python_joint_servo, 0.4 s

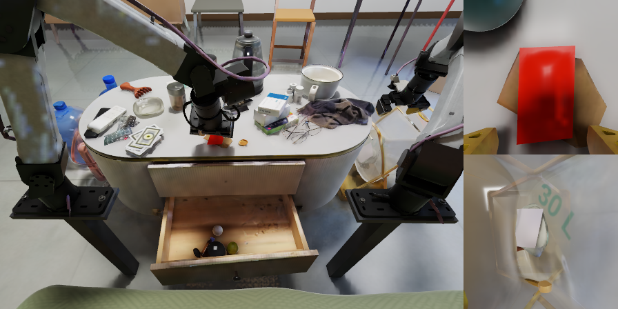R joints -30 138 96 -30 -4 -30, 447 -626 410, 29 -10 -95, -1 -99 10, 94. L joints -69 109 71 -42 -25 -62, 198 50 508, 45 -1 -89, -8 -100 -3, 55. Camera -276 -8 900, 71 1 -71, 1 -100 0
right.servo_j([-0.520, 2.408, 1.670, -0.525, -0.062, -0.522])
right.gripper.move(0.094)
left.servo_j([-1.208, 1.900, 1.246, -0.727, -0.431, -1.076])
left.gripper.move(0.055)

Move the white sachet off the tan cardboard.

left.servo_j([-1.175, 1.926, 1.179, -0.557, -0.429, -0.977])
